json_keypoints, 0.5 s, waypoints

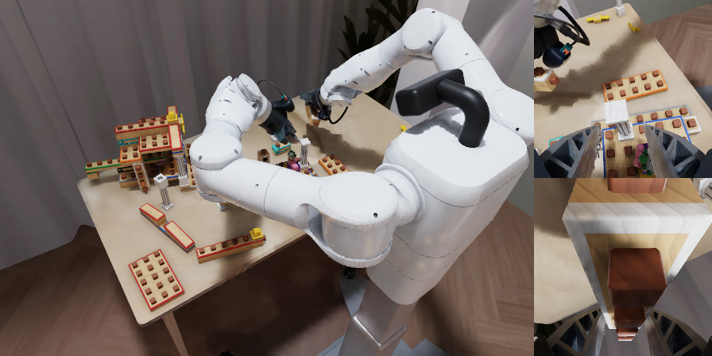R 650 -281 127, 67 -21 -72, 50 83 22, 31. L 471 -57 202, -16 -66 -73, -93 36 -12, 39. Camera -238 542 957, 57 -40 -71, -58 -82 0
{"right": {"points": [569.8, -255.4, 212.6, 636.8, -301.9, 120.9, 662.6, -259.3, 132.4]}, "left": {"points": [490.0, 22.3, 289.7, 443.6, -46.9, 198.5, 498.3, -67.9, 205.7]}}

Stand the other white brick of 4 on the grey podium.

{"right": {"points": [533.9, -275.7, 252.4, 607.9, -307.2, 162.8, 620.3, -293.6, 170.5]}, "left": {"points": [487.2, 42.6, 291.9, 441.7, -21.5, 196.4, 494.7, -47.4, 207.4]}}
